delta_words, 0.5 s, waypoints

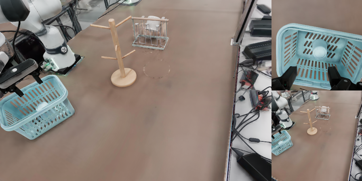R -481 436 440, -15 98 15, -66 1 -75, 63. Camera 643, -9 75 66, 99 12 0

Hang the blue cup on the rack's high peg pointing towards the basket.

R left 24 down 105 near 3 tipnear 1 ccw 1
